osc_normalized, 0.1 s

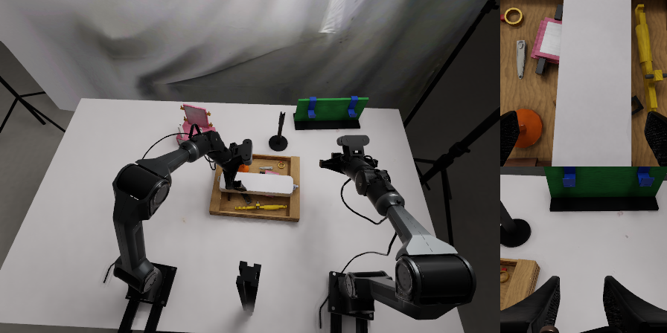R 367 -262 190, 74 9 -67, 8 -100 -4, 34. L 340 38 94, -1 -49 -87, -100 0 1, 100. Camera -119 -6 930, 51 2 -86, 5 -100 0

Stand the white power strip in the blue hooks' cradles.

[-0.081, -0.013, 0.027, -0.009, 0.041, -0.008, 0.32, -0.002, 0.000, 0.002, 0.000, 0.000, 0.000, -1.00]
